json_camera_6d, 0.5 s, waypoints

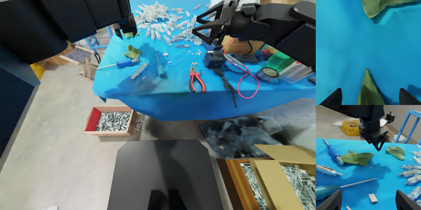R 140 -281 309, -91 -26 32, 34 -92 21, 55. L -169 -383 493, -14 4 99, 95 -27 14, 59. Base. Camera 306, -1 -48 -88
{"right": {"position": [0.140, -0.281, 0.309], "rotation": [-0.240, -0.297, -0.924, 0.339, -0.918, 0.207], "gripper": 0.055}, "left": {"position": [-0.169, -0.383, 0.493], "rotation": [-0.271, -0.962, -0.001, 0.953, -0.269, 0.143], "gripper": 0.059}, "base": [0.000, 0.000, 0.000]}

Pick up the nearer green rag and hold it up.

{"right": {"position": [0.138, -0.281, 0.311], "rotation": [-0.239, -0.297, -0.924, 0.337, -0.918, 0.208], "gripper": 0.055}, "left": {"position": [-0.168, -0.381, 0.497], "rotation": [-0.274, -0.962, 0.004, 0.953, -0.271, 0.139], "gripper": 0.059}, "base": [0.000, 0.000, 0.000]}
